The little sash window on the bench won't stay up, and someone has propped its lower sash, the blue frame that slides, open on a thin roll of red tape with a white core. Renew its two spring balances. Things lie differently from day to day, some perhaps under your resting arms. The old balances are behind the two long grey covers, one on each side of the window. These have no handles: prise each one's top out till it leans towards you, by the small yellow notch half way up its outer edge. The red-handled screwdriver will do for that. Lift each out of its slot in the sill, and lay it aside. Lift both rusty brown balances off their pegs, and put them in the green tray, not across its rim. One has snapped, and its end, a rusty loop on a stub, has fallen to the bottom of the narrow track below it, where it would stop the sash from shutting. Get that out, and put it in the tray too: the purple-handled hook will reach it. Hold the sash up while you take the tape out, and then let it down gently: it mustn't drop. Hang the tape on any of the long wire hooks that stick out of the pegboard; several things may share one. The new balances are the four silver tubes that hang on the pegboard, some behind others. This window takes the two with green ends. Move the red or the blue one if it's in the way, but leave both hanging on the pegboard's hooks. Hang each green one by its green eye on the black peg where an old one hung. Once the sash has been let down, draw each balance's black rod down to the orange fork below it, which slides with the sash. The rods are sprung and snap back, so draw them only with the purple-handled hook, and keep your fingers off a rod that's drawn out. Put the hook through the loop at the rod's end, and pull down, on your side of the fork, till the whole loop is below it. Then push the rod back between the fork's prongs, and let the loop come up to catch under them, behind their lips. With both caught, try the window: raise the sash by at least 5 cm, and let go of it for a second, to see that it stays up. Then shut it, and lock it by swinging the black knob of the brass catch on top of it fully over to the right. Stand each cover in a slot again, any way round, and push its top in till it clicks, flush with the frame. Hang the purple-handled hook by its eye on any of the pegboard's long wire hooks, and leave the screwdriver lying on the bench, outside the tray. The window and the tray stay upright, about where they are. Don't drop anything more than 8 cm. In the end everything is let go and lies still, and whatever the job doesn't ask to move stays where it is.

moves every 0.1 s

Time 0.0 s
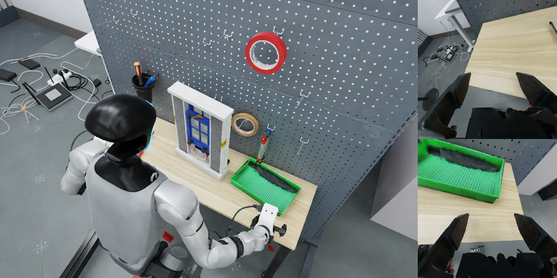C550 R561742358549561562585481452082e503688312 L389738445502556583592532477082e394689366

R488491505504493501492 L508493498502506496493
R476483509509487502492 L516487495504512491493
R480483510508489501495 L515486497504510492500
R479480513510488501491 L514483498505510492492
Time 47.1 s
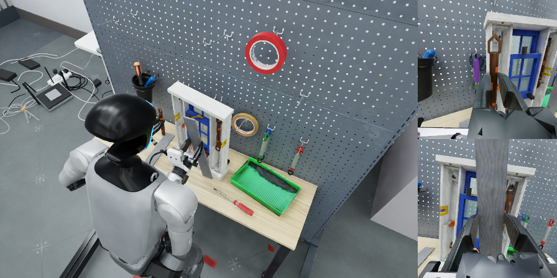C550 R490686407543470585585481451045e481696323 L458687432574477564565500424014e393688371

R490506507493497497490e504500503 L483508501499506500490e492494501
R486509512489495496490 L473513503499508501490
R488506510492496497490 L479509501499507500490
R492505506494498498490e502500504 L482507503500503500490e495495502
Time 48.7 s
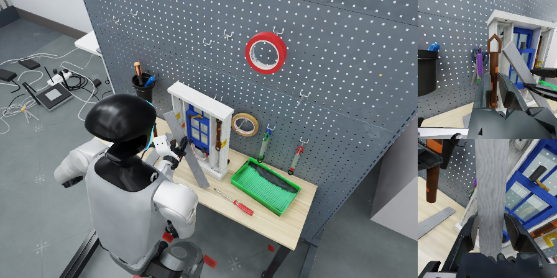C550 R475699420523512597585449486045e482696335 L450691433579478557558500419014e391685372

R493514504487498497490
R491519504484496497490
R494516503487497498490e500497512 Le500500500
R495520501485497498490
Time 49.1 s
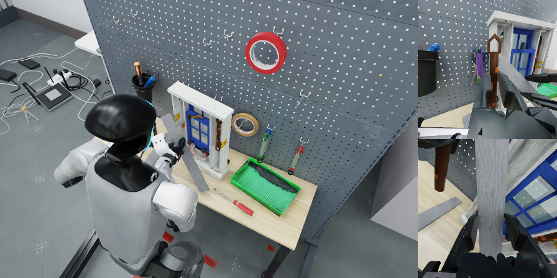C550 R472705421520528594583445499045e482695341 L450691433579477557558500419014e391685372

R495523500483497498490
R495529500478496497490
R496531498477496498490
R500521498485498499490e502495513 Le500500500
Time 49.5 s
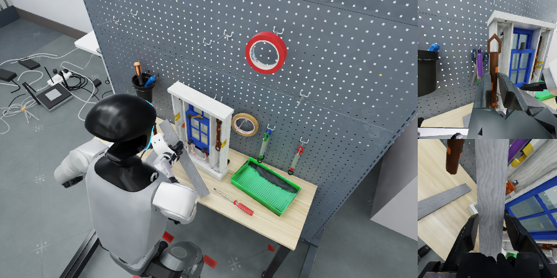C550 R470714421516549586581444517045e482693346 L450691432579477557558500419014e391685372

R501523497485498500490
R501525497483496501490
R503530496478496502490
R504530495478495503490
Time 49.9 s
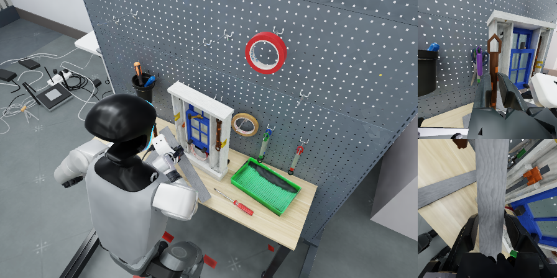C550 R470721421511563577581449531045e484691350 L450691432579477557558500419014e391685372

R507530493478495504490
R507528492479494505490
R508526490479494505490
R509523488479494506490
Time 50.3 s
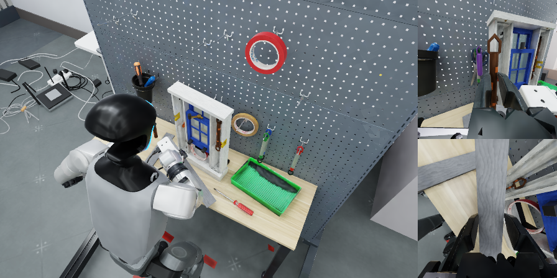C550 R472731418501583556579465550045e489687356 L450691432579477557558500419014e391685372

R510521486480493507490
R512518483480493508490
R512515482480492508490
R513515481481493507490
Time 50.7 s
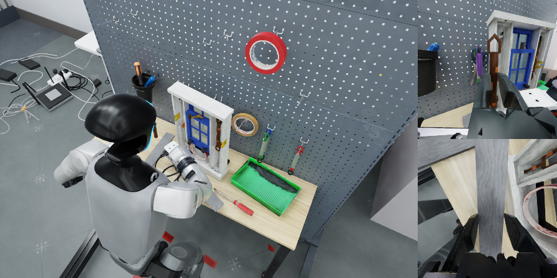C550 R476738411489594533575486564045e495683360 L450691432579477557558500419014e391685372

R512515481483494507490
R508510488489497505490
R505511496495499503490
R504512502
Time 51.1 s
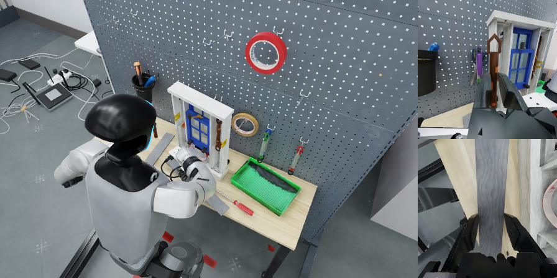C550 R478743406483597520572498569045e497681361 L450691432579477557558500419014e391685372

R504513503
R503511502
R504509502500501500490
R504507504
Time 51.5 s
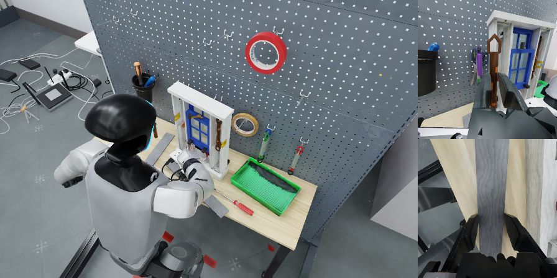C550 R478747406482596519572500569045e496682361 L450691432579477557558500419014e391685372

R504507504
R505506505
R504506505
R505504505
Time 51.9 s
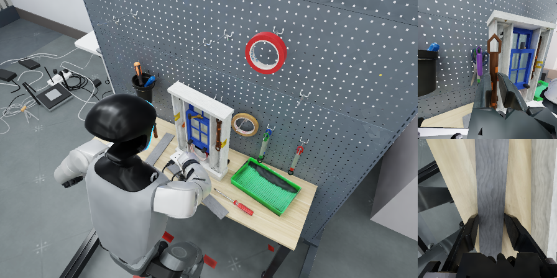C550 R477750406482597518572501569045e494682361 L450691432579477557558500419014e391685372

R505501505
R505498505
R504497505
R504497505
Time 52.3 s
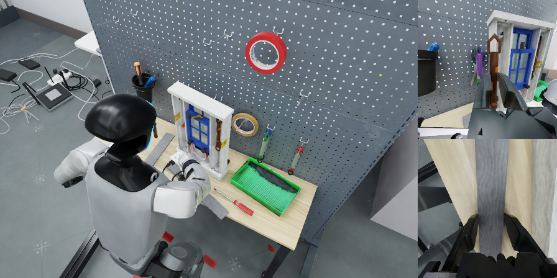C550 R478750406482597519572500569045e493682362 L450691432579477557558500419014e391685372

R503498504
R502499502
R502499501
hold
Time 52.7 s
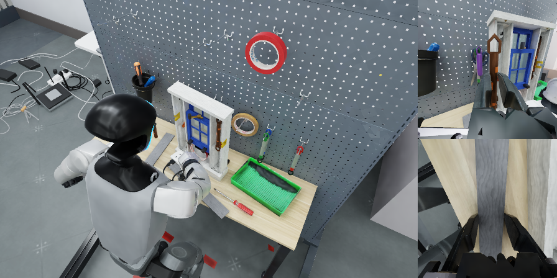C550 R478750407482596520573499569045e493682362 L450691432579477557558500419014e391685372

R501500500500500500516
R501501500500500500516
R500486501501500500514
R499471502502501500500
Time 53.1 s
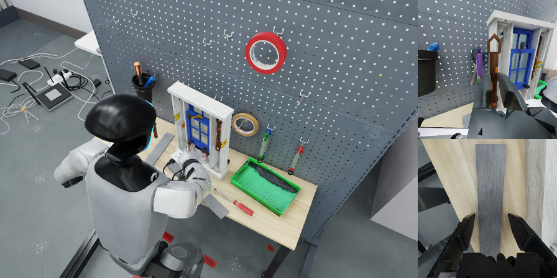C550 R479747407483596521573498569059e494682361 L450691432579477557558500419014e391685372

R489471509509503502500
R482482514515506503500
R478490520519508505492
R479491524521509504492
